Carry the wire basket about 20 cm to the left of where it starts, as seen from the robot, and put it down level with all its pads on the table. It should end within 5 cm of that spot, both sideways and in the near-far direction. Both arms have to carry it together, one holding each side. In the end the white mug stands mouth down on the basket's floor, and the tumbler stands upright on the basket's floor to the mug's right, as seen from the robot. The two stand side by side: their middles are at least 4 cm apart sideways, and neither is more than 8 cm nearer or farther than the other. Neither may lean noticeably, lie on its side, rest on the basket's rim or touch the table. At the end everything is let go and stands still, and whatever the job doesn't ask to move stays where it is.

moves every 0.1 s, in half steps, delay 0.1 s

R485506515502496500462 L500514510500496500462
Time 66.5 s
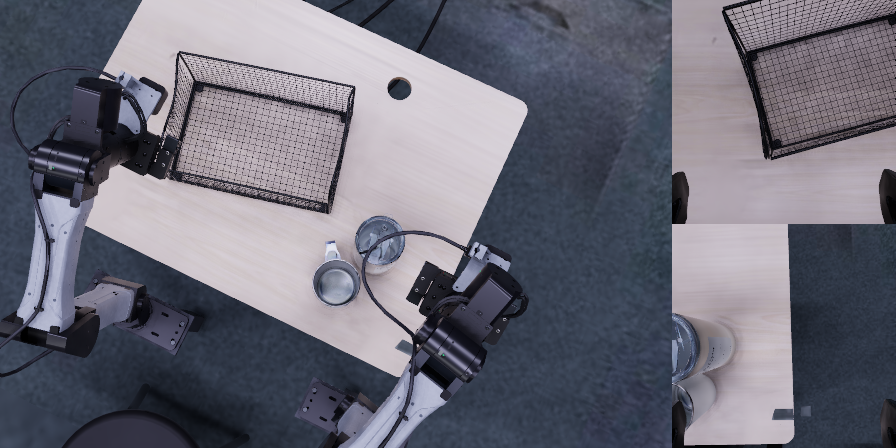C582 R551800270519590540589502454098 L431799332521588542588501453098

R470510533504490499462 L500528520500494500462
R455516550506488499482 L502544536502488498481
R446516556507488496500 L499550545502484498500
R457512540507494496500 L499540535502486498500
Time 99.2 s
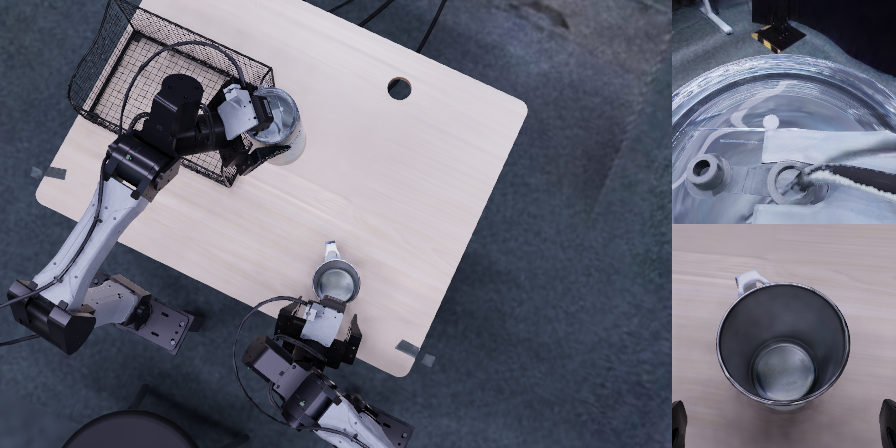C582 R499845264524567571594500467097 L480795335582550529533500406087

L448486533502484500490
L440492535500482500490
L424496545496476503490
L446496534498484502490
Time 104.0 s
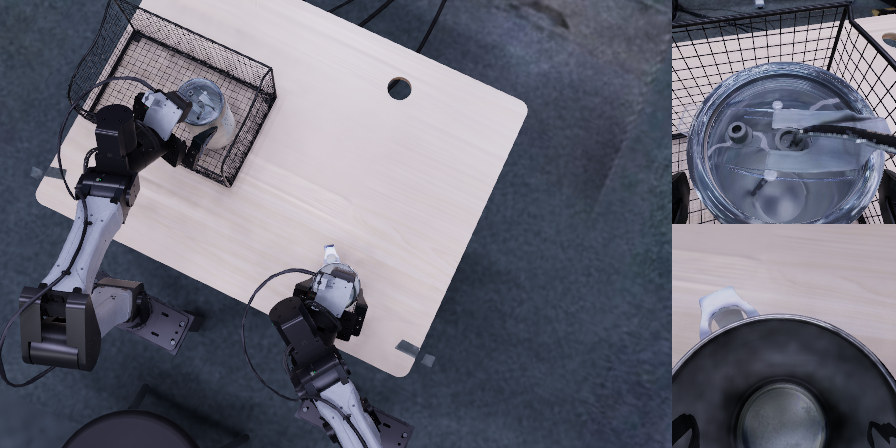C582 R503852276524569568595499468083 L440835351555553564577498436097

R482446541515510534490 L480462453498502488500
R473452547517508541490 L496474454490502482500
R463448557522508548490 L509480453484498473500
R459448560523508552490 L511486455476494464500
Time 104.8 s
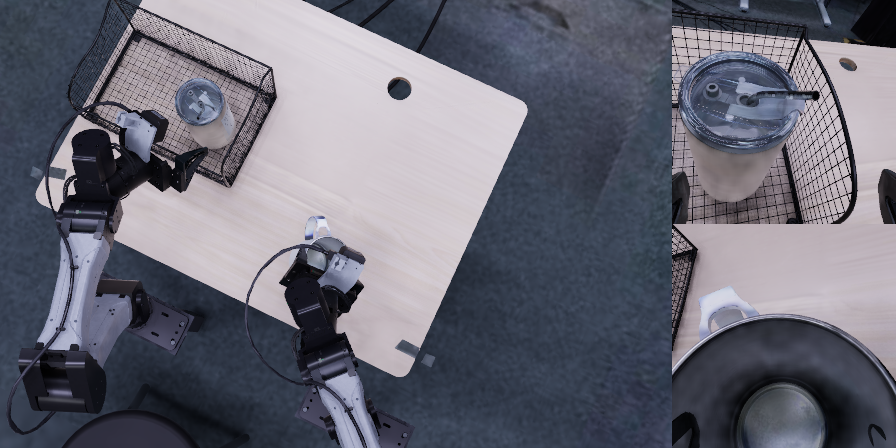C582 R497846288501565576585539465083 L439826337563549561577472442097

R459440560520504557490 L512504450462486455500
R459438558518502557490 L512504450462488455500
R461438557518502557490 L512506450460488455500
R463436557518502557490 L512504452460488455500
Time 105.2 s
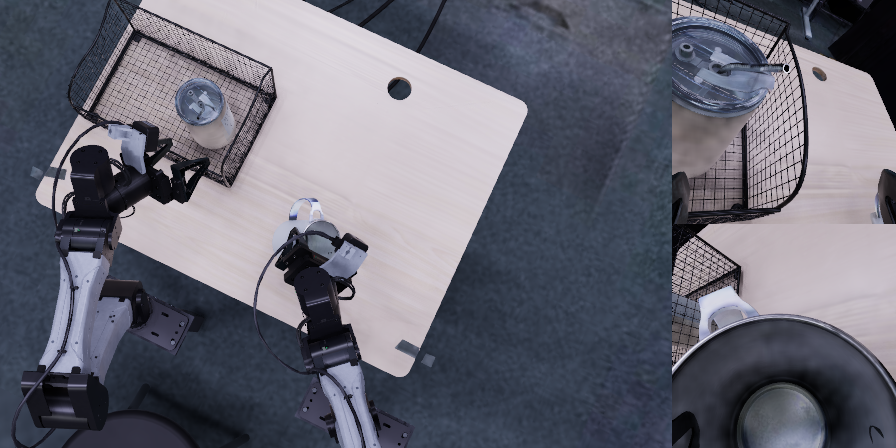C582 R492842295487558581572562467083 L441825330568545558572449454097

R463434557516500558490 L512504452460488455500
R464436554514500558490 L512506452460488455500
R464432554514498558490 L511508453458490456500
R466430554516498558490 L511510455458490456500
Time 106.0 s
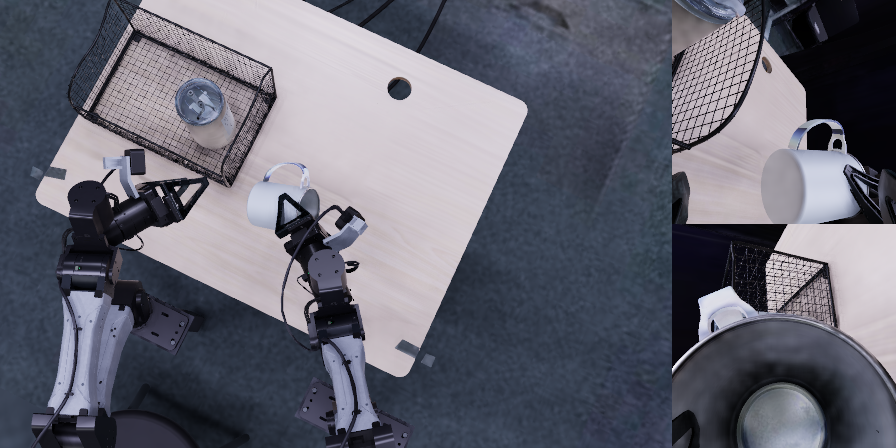C582 R484833309462532587529593478083 L445823316578532553547413484097

R469432545510494555490 L519510465458496458500
R470434541509494551490 L523514464459498460500
R475432536510494547490 L526514468460500464500
R478430531511494543490 L525514472462500467500
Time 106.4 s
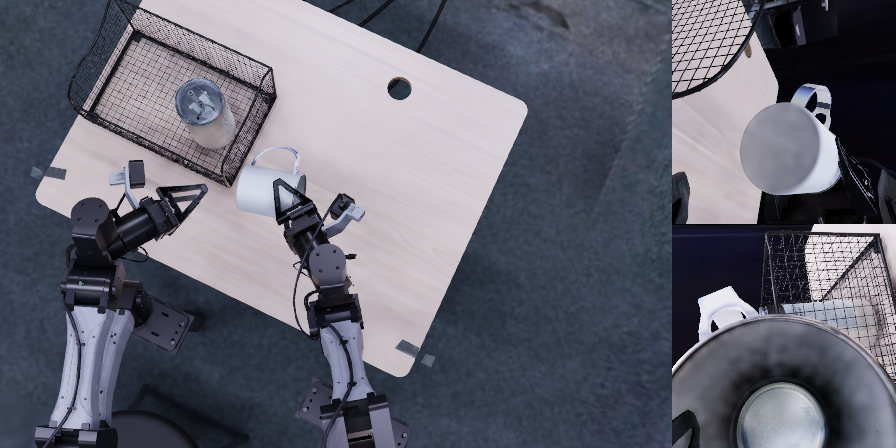C582 R480828315454518587506598483083 L448823311582525551528404501097

R485440524509494531490 L525502482470500474500
R490452520506496521490 L523494491477500478500
R494458518505498513490 L512496499483496485500
R495458517508500509490 L506498507488492492500
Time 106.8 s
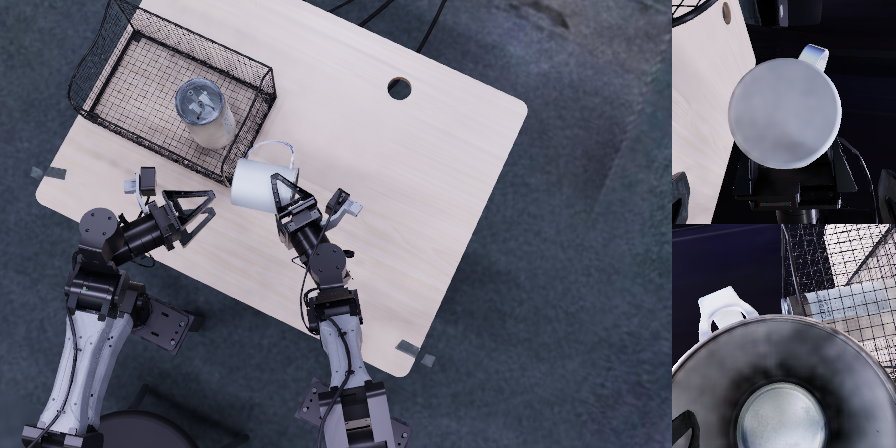C582 R477825316450511586494598484083 L452821307588518545515402511097

R497456517509500506490 L502496512495492495500
R497458517509500506490 L501490514501492496500
R499466515507500505490 L501490516502492498500
R500482508 L501492514500494500500
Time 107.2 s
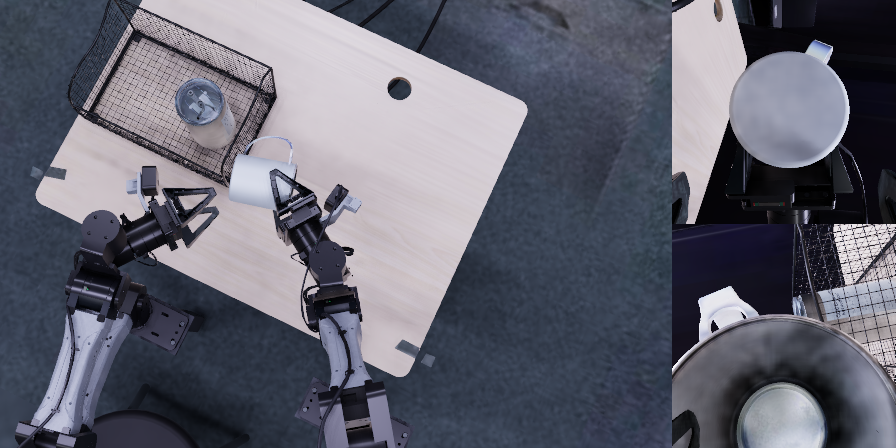C582 R477822317449508586491599486083 L453819308587516546511401513097

R501492504 L501492514502494500500
L502482512504494499500
L504478509506496499500
L500482510504496499500
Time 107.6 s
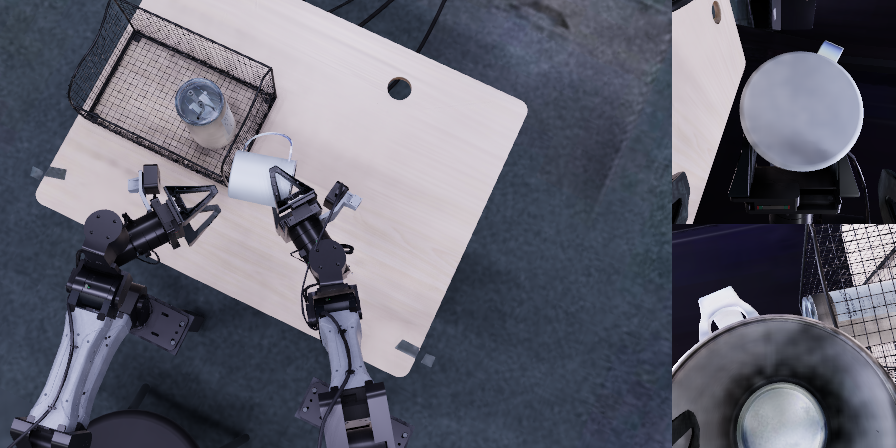C582 R477820318449506586490599487083 L454818308587516546511402514097

L498484511504496499500
L498488509504496499500
L498486509506496499500
L497488507504496499500
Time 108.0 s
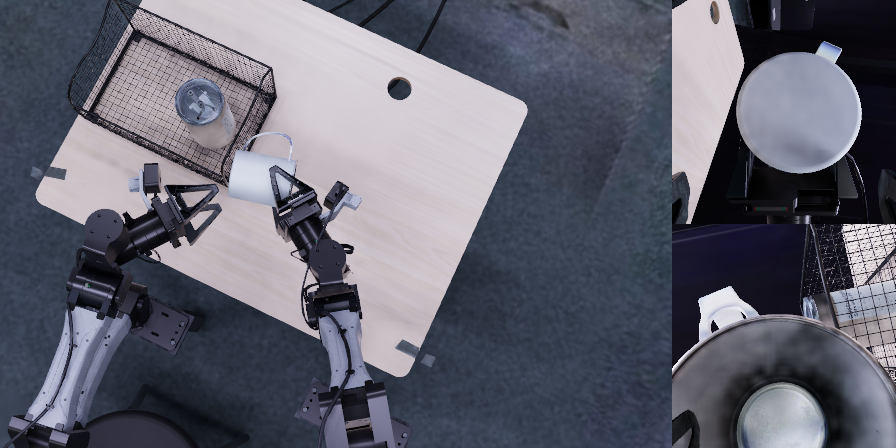C582 R477820318449506586490599487083 L455818309587516547510401514097

L497490507
L499490504
L499494504
hold
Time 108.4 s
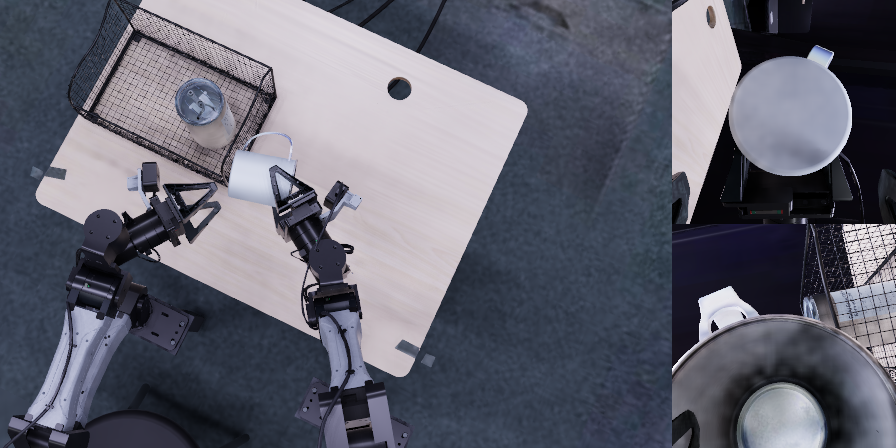C582 R477820318449506586490599487083 L454816309586515548510401513097

hold
hold
hold
L521506502498504502500
L544514505496508503500
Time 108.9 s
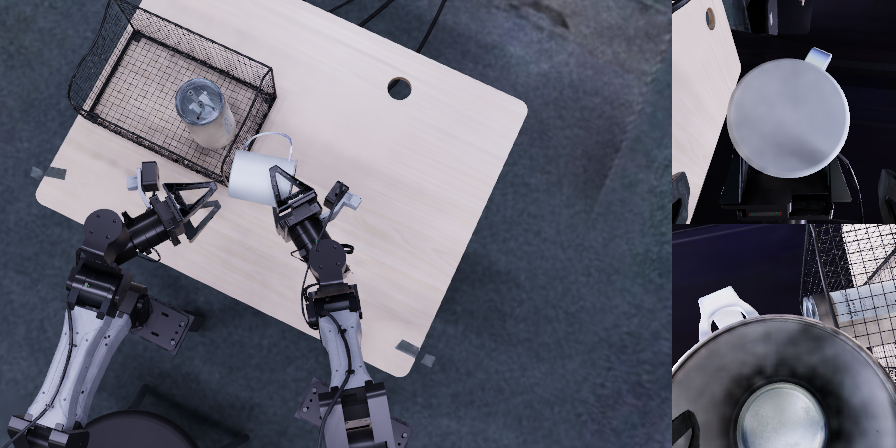C582 R477820318449506586490599487083 L455816310587515548510401512097

L550518516495504503500
L543520528495496503500
L521516524495490503500
L517514523496490503500
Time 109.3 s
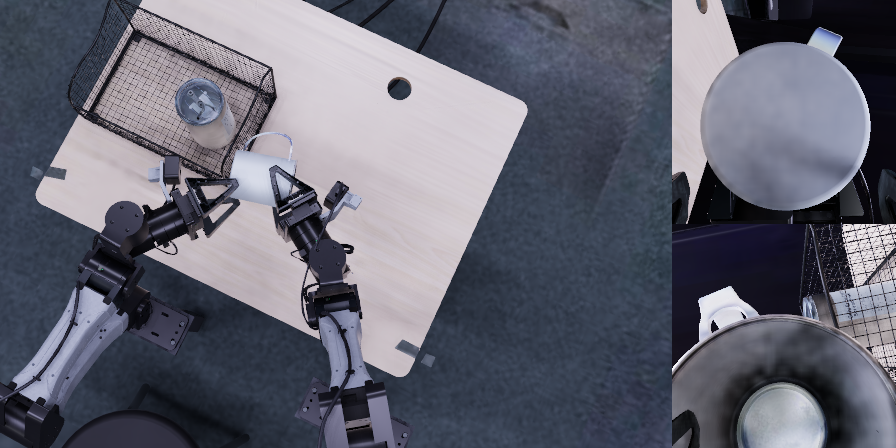C582 R477820318449506586490599487083 L463817311589516543511401512097

L517506523500492500500
L517508521498494502500
L512506518498494500500
L511496514502494500500
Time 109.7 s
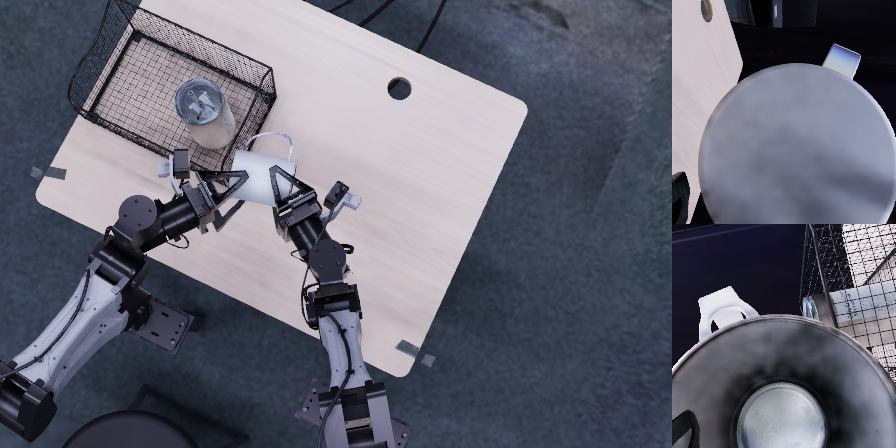C582 R477820318449506586490599487083 L467819315587517546512402513097

L511492514504494497500
L511496512
L510500510
L510500510
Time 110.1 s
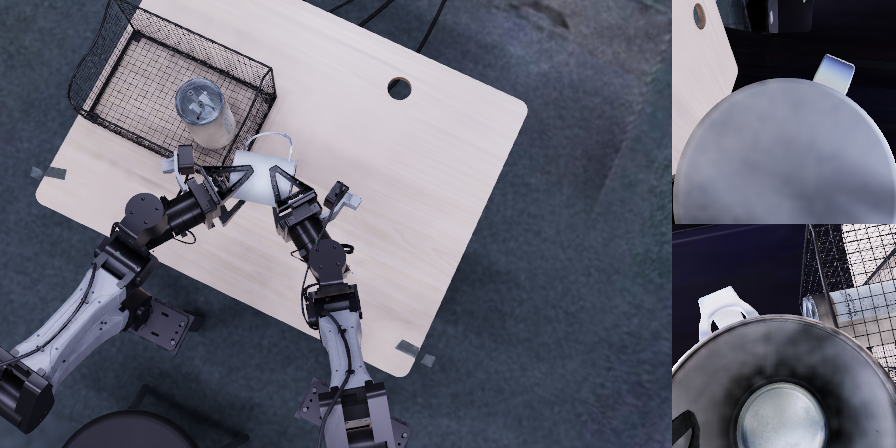C582 R477820318449506586490599487083 L469818317587515548511401512097

L508500507
L505498503
hold
hold
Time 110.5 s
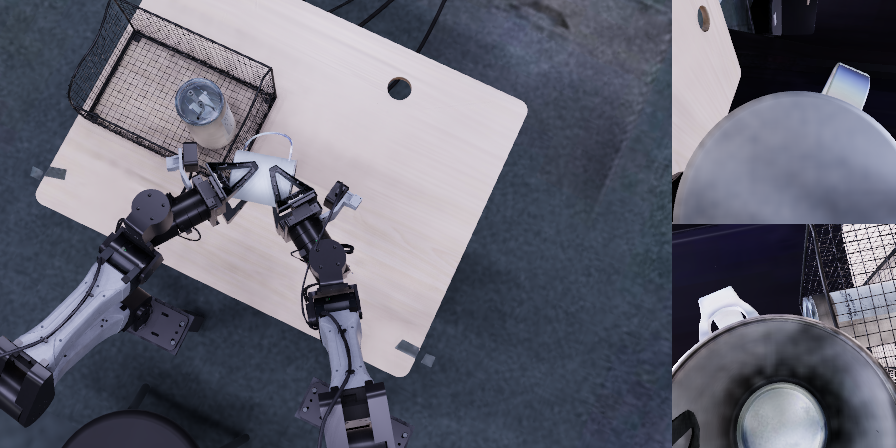C582 R477820318449506586490599487083 L470819318586517548512402513097

L500496500
L500496498
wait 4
L500498500502500500463
L500498500500500500463
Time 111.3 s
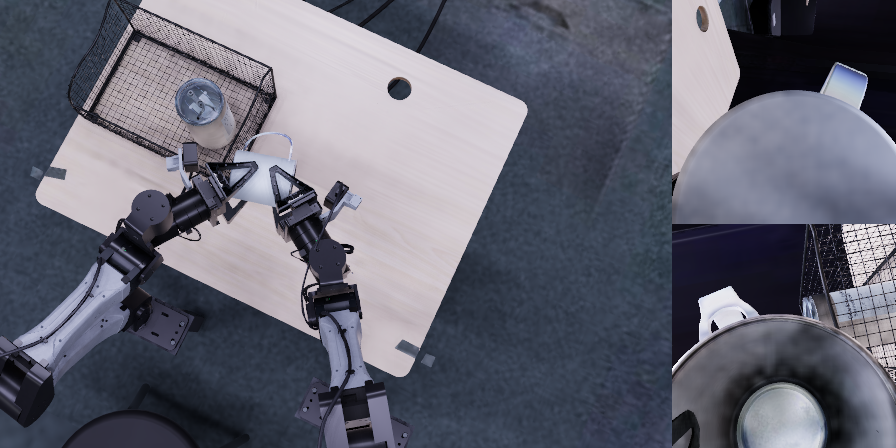C582 R477820318449506586490599487083 L470819318586516549511401513089

L500504500500500500481
L500502500500500500481
L500504498500500500481
R500498500500502500516
R500498500500502500516
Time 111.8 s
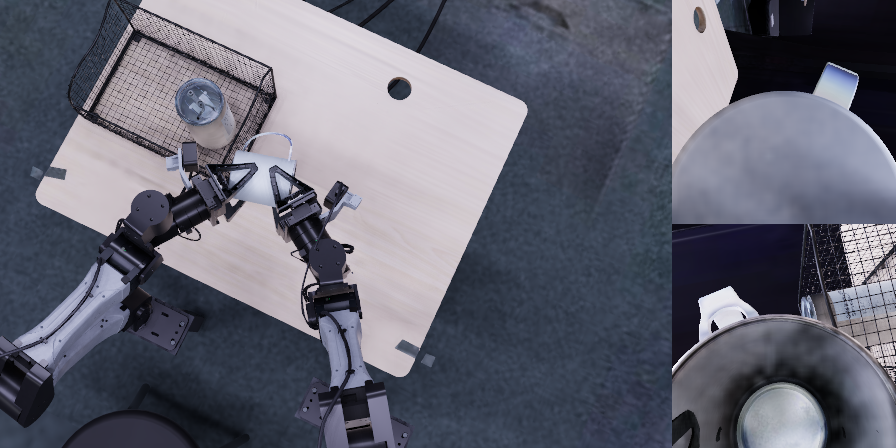C582 R477820318449507586490599487084 L470819318586516549511401512081

R500498500500500500512
hold
R500504498
R500504498
R504502491
R509502484500500500500 L500504500
R517500472
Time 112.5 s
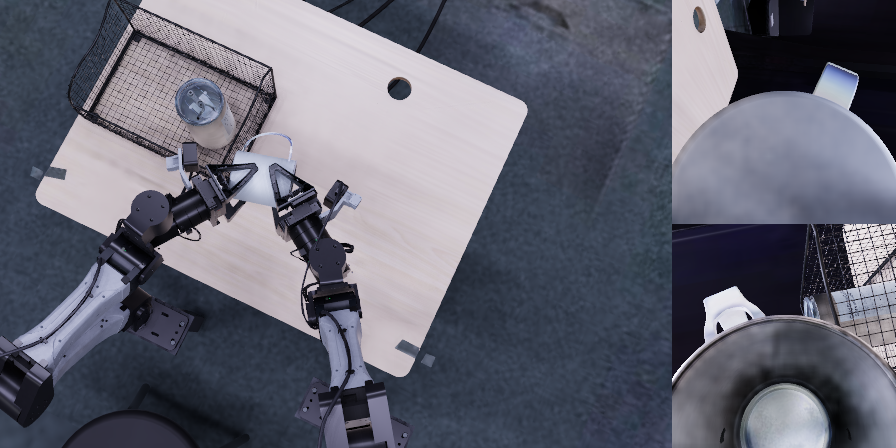C582 R477819318449506586490599488097 L470819318586515549511401512081

R522504461
R526510450498502500500 L482492500500498502490
R529510443 L461480500505494503490
R529508443 L456462524510492510490
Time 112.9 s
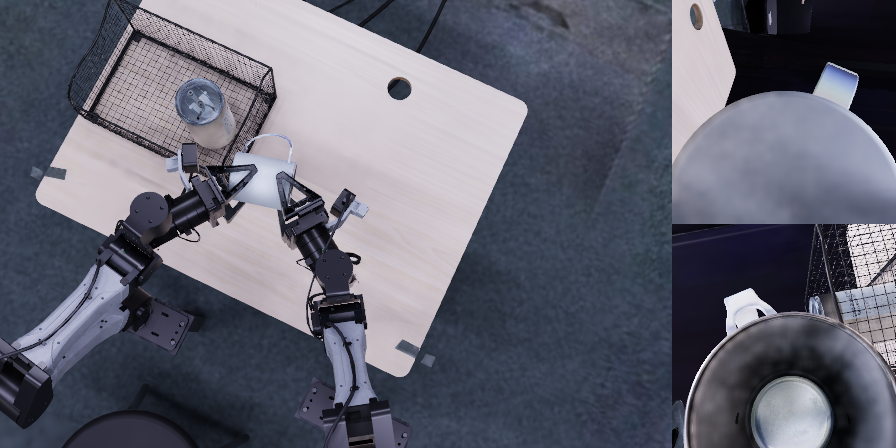C582 R480818314451504587490599489098 L469818317586515549510401512081

R530506447 L461446549516492517490
R519512455 L475436548518496517490
R512526461494496499500 L479426547522500518490
R509532463492494500500 L476430550521500522490
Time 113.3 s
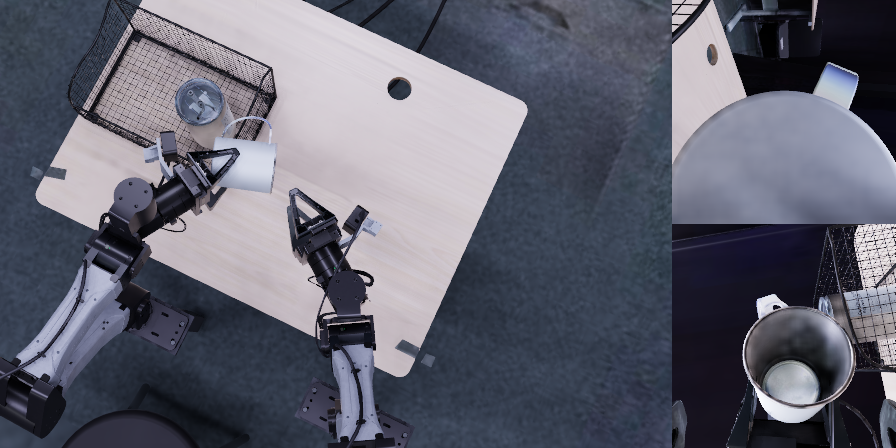C582 R485814307452501588489599492098 L462814324580522556518402513081

R509532463491496498500 L472422561523500524490
R504530471491496498500 L482436541522504518490
R502528473494496499500 L478440541523504520490
R503532475492496500500 L473444545521504524490
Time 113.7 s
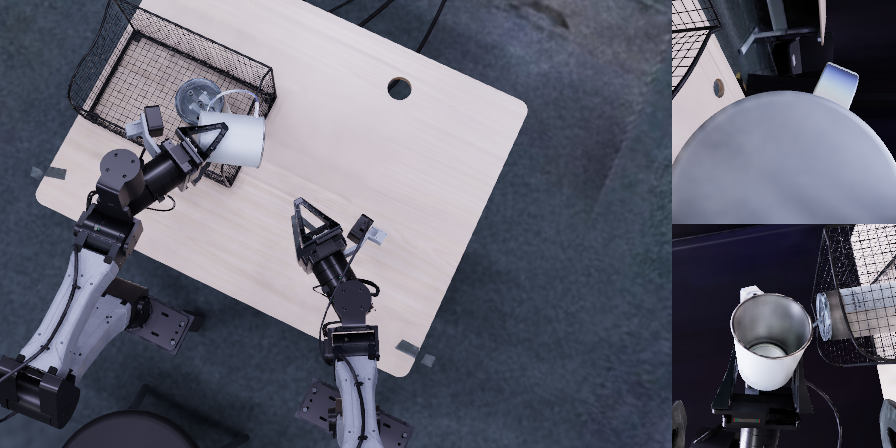C582 R487814304452502588489599492098 L457807333575527560528404508081

R504534472492496500500 L464434561524500528490
R503532475492496500500 L458432562525502532490
R501534475489496498500 L454438561525502533490
R501536477489494498500 L455444557525504532490
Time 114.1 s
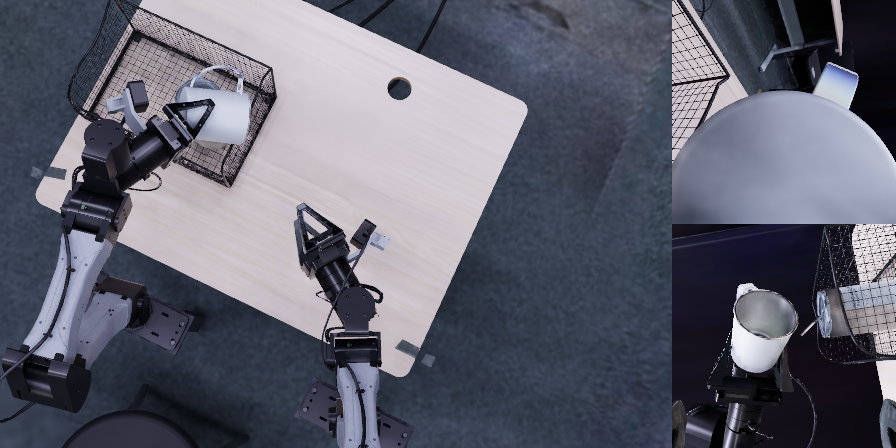C582 R488814301452502587489599492098 L451802342568535564542409505081

R500532482492496500500 L450452555523506534490
R499532486492496500500 L444458555522506538490
R495532487492496500500 L453464547520506535490
R498532488492496500500 L448474544520508537490
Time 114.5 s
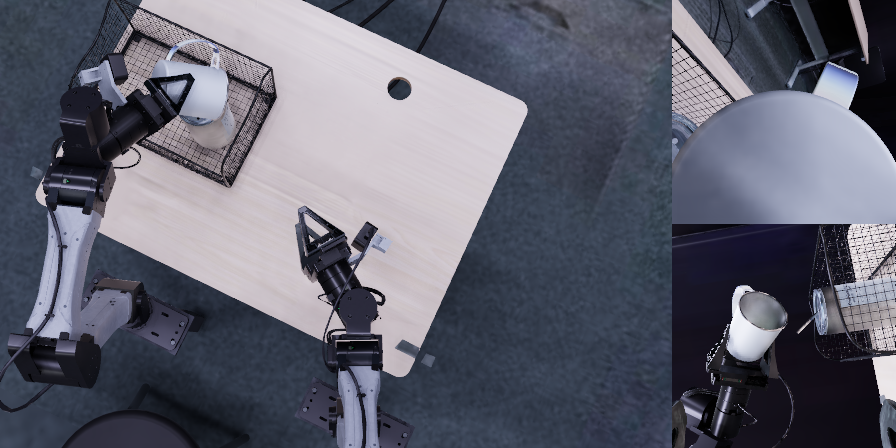C582 R489815300451503587490599491098 L442798352560543568557418502081

R498532488492498500500 L438484544519506541490
R498532488492498500500 L445488538516506536490
R498524490494498499500 L444500534514506538490
R497512495 L438510534513508542490
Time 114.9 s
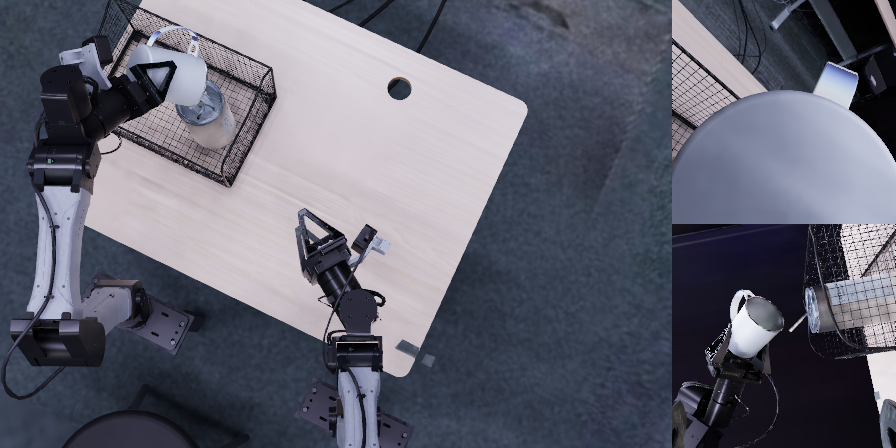C582 R488817299450505587490599489098 L433799357553550569570429498081

R500506498 L445510530510506537490
L447524528508508539490
L446534526507508542490
L450532525506508538490
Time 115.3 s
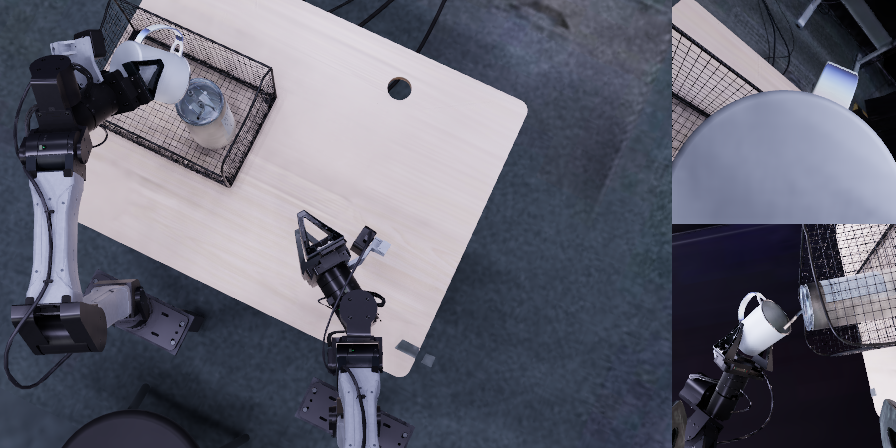C582 R488818299450506586490599488098 L425805361545558568582442495081

L452544524504508538490
L455558522502510538490
L457564521500510537490
L462582522495510536490
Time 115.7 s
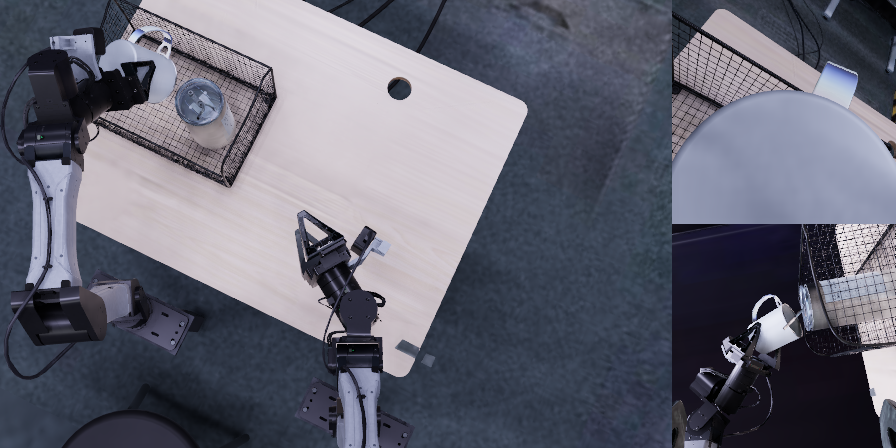C582 R488818299450506586490599488098 L420810364537564568590456492081

L466588523495510536490
L470594523494510538490
L479566515494508528490
L482568514496508528490
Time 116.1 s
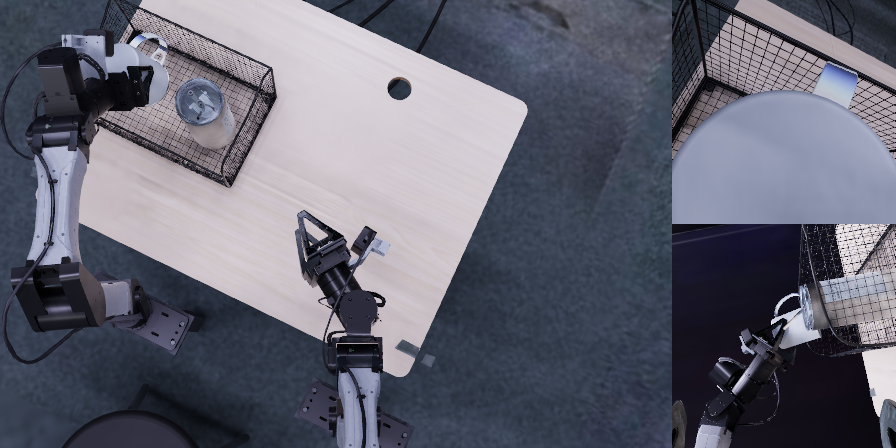C582 R488818299450506586490599488098 L415825367527572564596474489081

L490572519498508527490
L494592520494510530490
L496574509490508522490
L493572506492506522490
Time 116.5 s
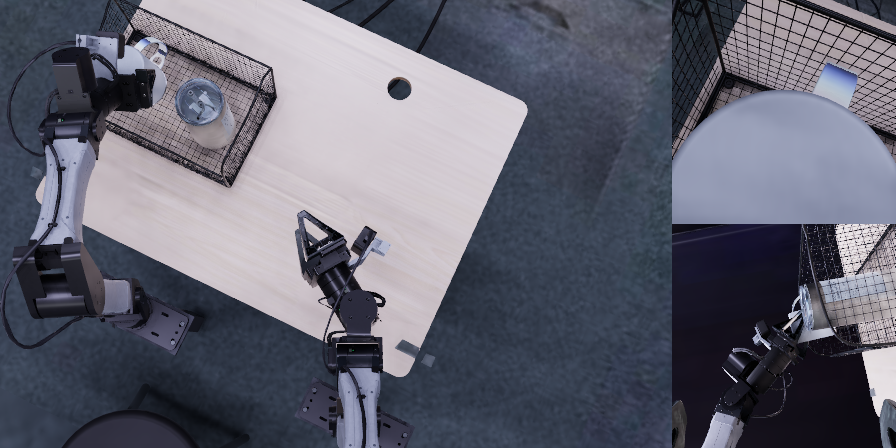C582 R488818299450506586490599488098 L413836370519575563598486486081

L492572510499506523490
L494568509498506519490
L494574499493504514490
L492564502496502511490
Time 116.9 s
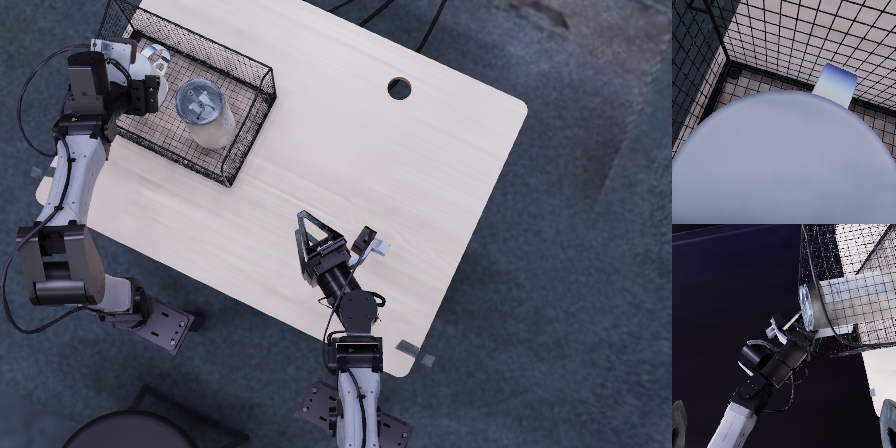C582 R488818299450506586490599488098 L413846371514577563599495484081

L495554505500502508490
L498550502497504505490
L500542502496504503490
L501532504498504502490
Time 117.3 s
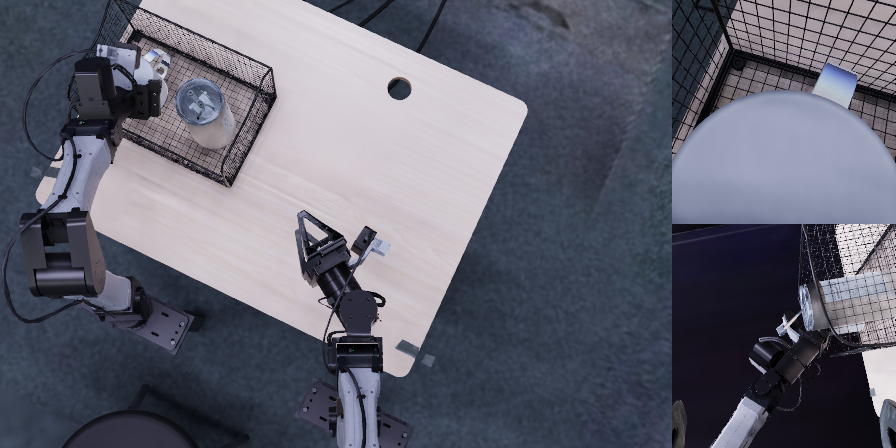C582 R488818299450506586490599488098 L412852372512576564599498484081

L500524502
L502520500
L502516498
L500514500
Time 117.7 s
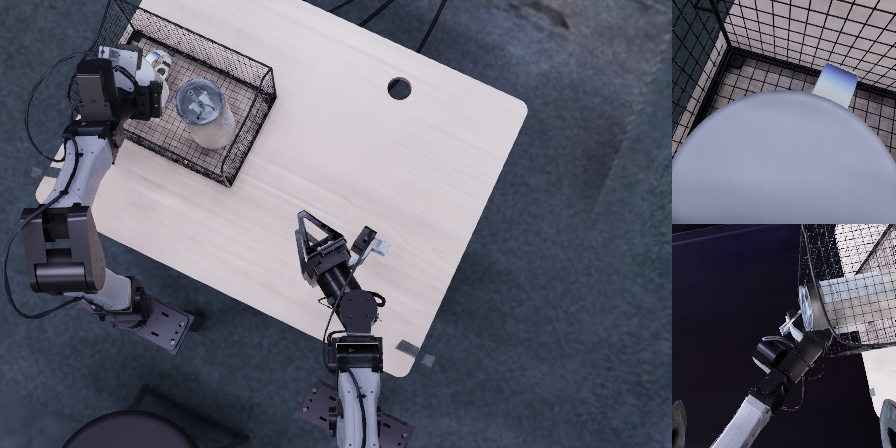C582 R488819299450506586490599487098 L412854373512576564599499484081

L500514500
L502512500
L502510500498502500518
L500504500500502500518
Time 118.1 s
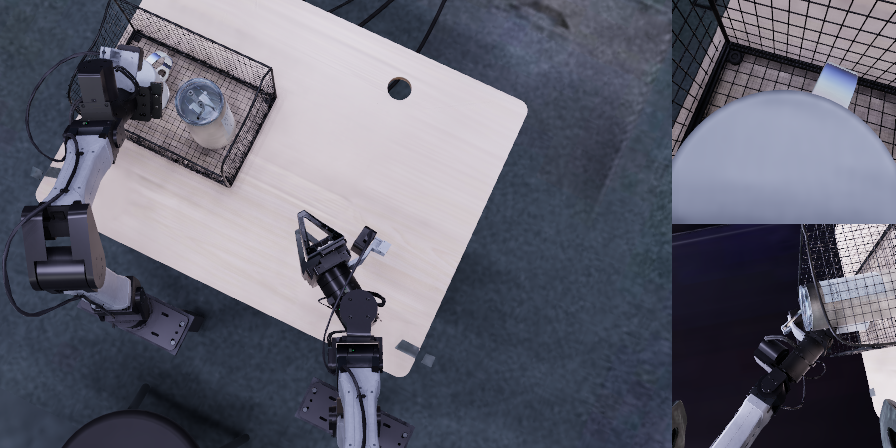C582 R488819299450506586490599487098 L412856372512576563599499483083

L500502500500500500513
L501506496
L499506496
L499506496
L499498496
L499490494
L498478490
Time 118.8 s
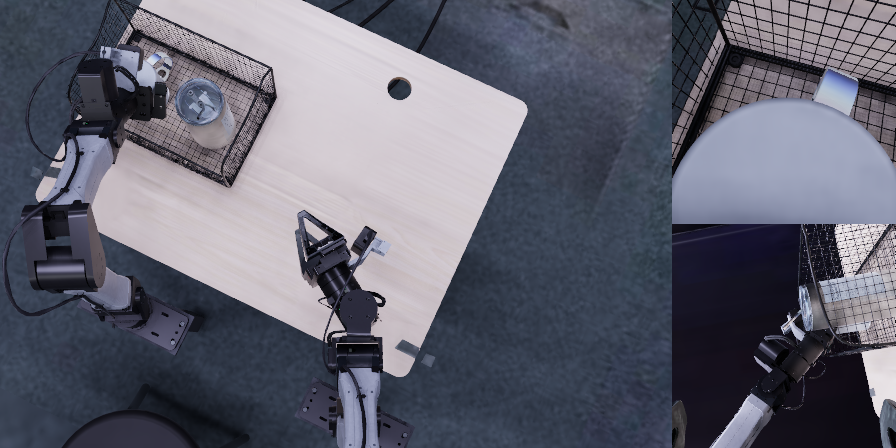C582 R488819299450506586490599487098 L412856373512576564599499483097

L498466488502500500500
L496448491508500500500
L494434491510500500500
L493430485508500500500
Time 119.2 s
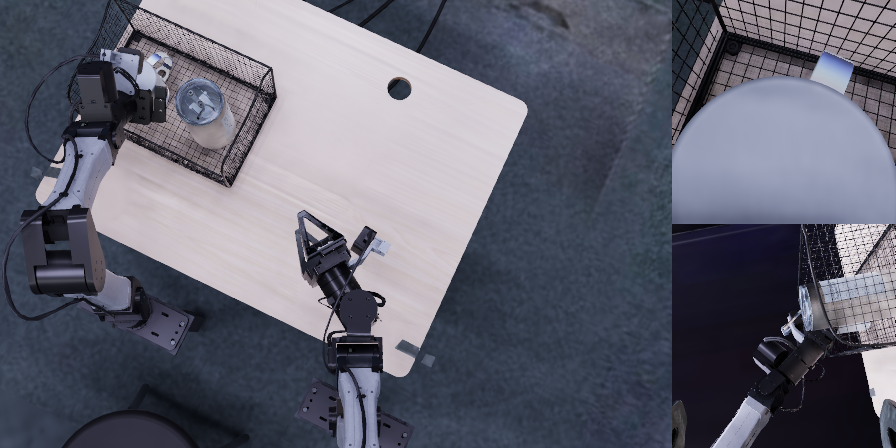C582 R488819299450506586490599487098 L412854370512578562599499483097

L495430485508500500500
L493414487512500499500
L492406489514500499500
L492414500515500501500
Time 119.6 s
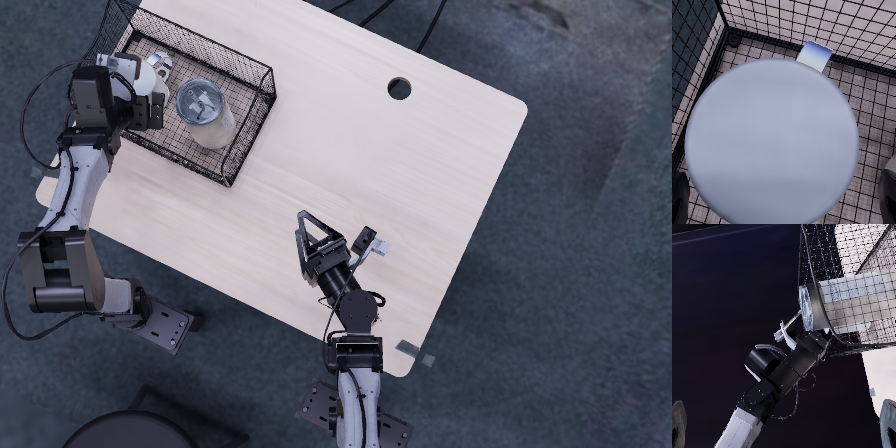C582 R488819299450506586490599487098 L412849365512579560598499482097

L491420498512498499500
L490432492508498498500
L490434490508498498500
L489432496510498500500
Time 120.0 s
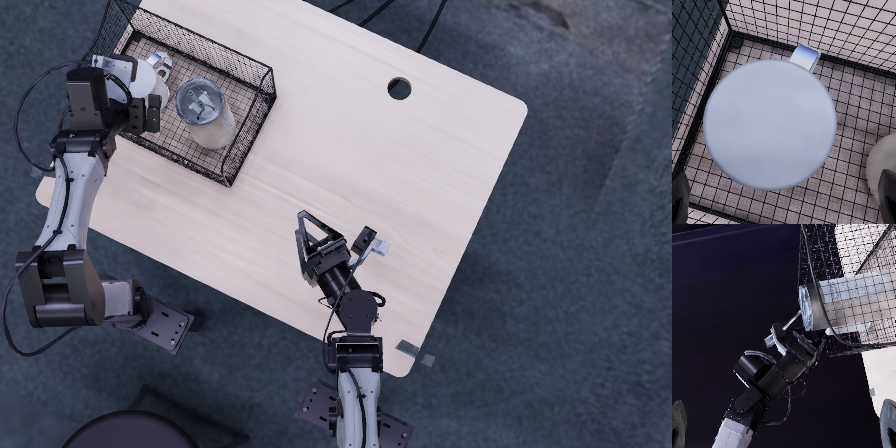C582 R488819299450506586490599487098 L412843362511579560598499482097

L490438500512500499500
L490442502512500499500
L490444500510498498500
L492442502510498498500
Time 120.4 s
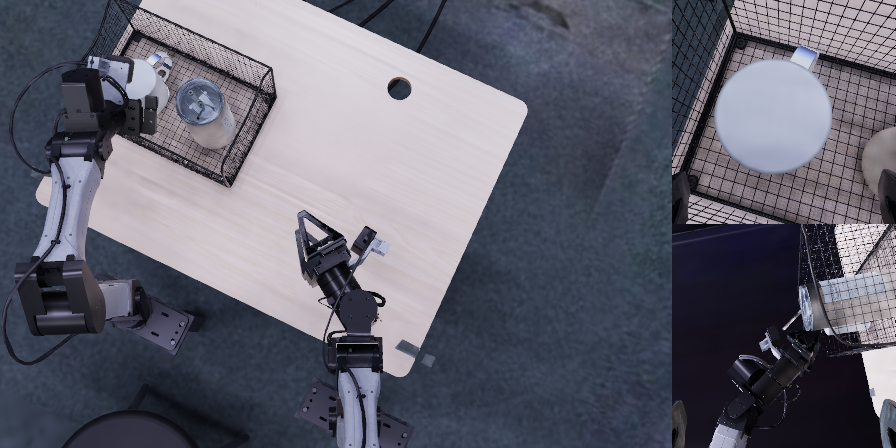C582 R488819299450506586490599487098 L411840360511579560598500482097

L492440502512498498500
L492442502512500498500
L493448504512500498500
L493452508512500498500
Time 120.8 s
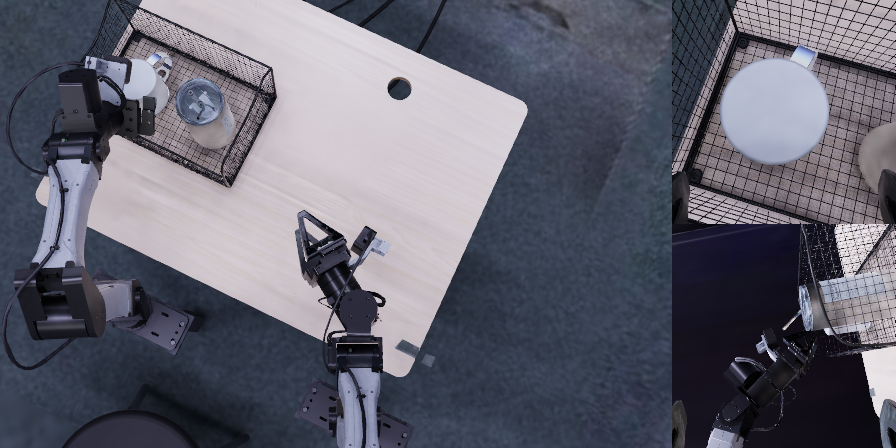C582 R488819299450506586490599487098 L411837359511580560598500482097

L495456507512500498500
L495456507512500498500
L495458507510500498500
L497458507510500498500
L497464505510500498500
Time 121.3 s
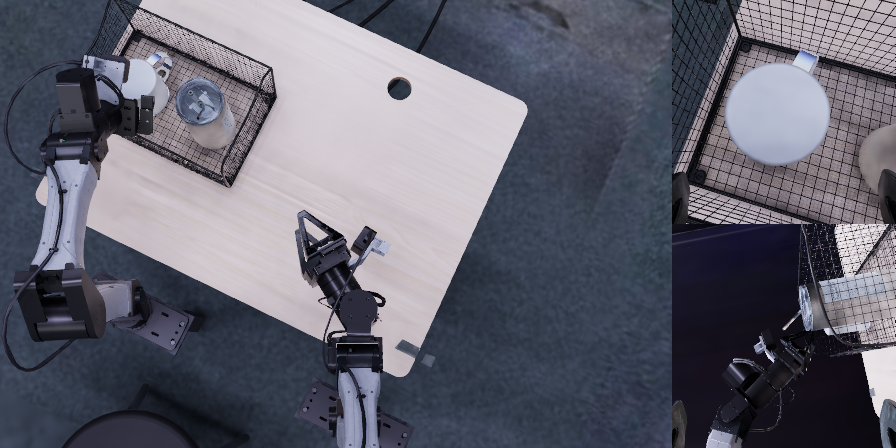C582 R488819299450506586490599487098 L410835360511579561598500482097

L498480502506500499500
L500494500
hold
hold
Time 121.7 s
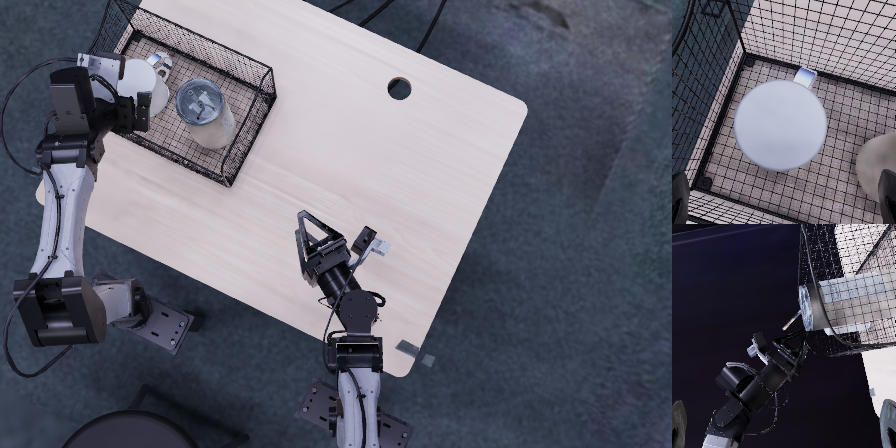C582 R488819299450506586490599487098 L410831360511576564598500483097

hold
hold
hold
hold
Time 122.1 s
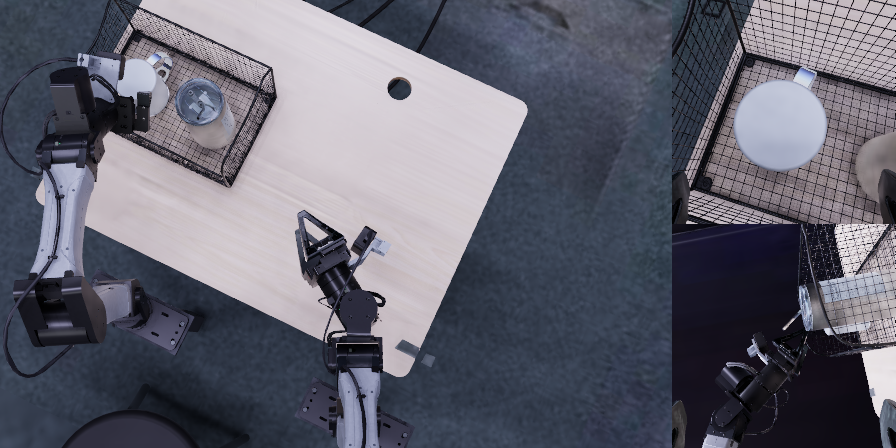C582 R488819299450506586490599487098 L410831360511576564598500482097

hold
hold
hold
hold
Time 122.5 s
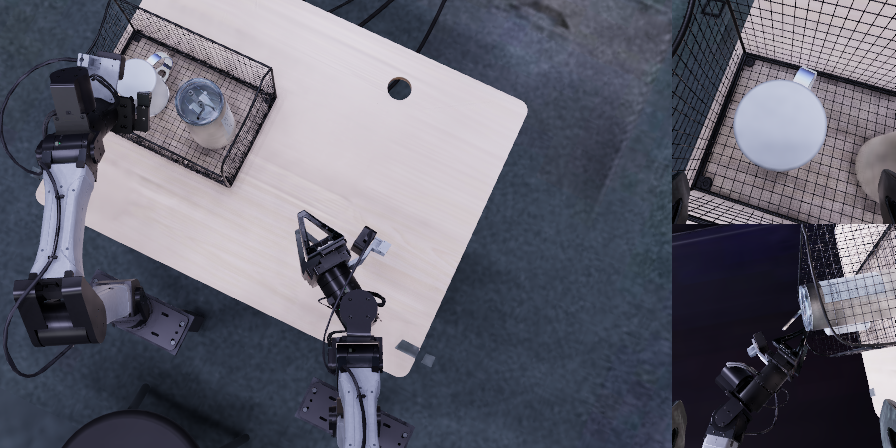C582 R488819299450506586490599487098 L410831360511576564598500482097

hold
hold
hold
hold
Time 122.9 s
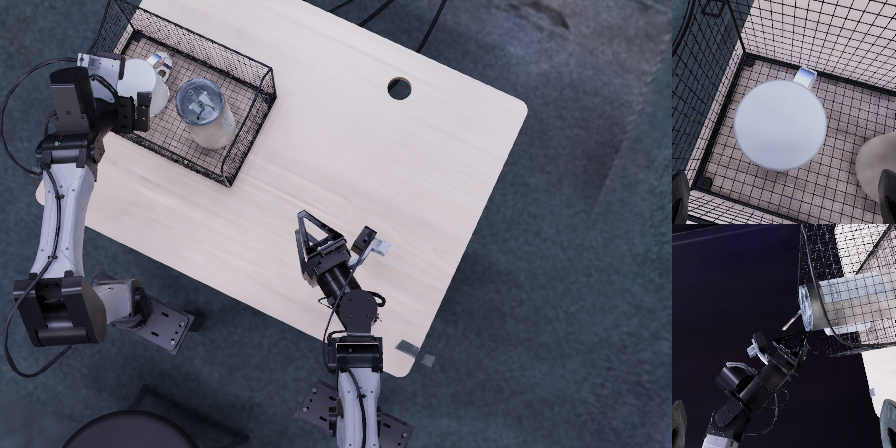C582 R488819299450506586490599487098 L410831360511576564598500482097

done
